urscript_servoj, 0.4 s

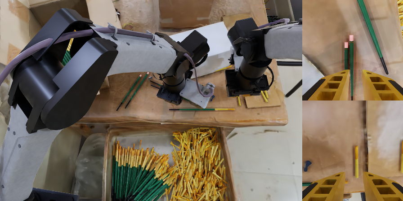R joints 22 132 83 -41 5 14, 377 -171 36, 2 -7 -100, 14 -99 7, 23. L joints -40 139 93 -36 2 68, 355 9 27, 9 -11 -99, -95 30 -12, 16. Camera 58 5 651, 39 12 -91, 14 -99 -7
servoj([0.3786, 2.3119, 1.4507, -0.7175, 0.0812, 0.2440]) # right
rq_move(192) # right
servoj([-0.6941, 2.4309, 1.6185, -0.6247, 0.0383, 1.1884]) # left
rq_move(212) # left

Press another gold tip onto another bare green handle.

rq_move(191) # right
servoj([-0.6805, 2.4799, 1.5962, -0.5841, 0.0340, 1.1991]) # left
rq_move(214) # left
